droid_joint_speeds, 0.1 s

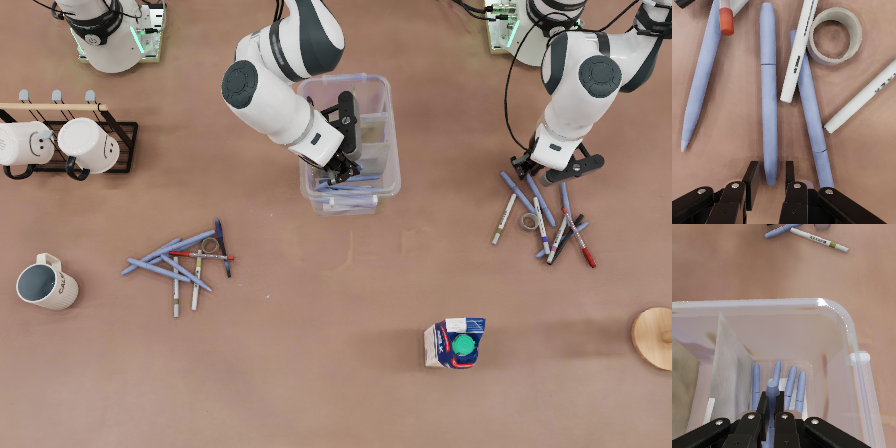R joints -87 -37 134 -108 74 136 -91, 395 58 127, -3 49 -87, 100 5 0, 8. L joints -32 8 17 -162 -8 170 -24, 353 458 18, 1 0 -100, 32 -95 0, 25. Camera 860 38 1059, -35 -1 -94, 1 100 -2

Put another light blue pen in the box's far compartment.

[-0.03, 0.01, 0.01, 0.00, 0.01, -0.03, -0.06, 0.76, 0.04, 0.03, -0.04, 0.01, -0.04, 0.02, 0.03, 0.71]
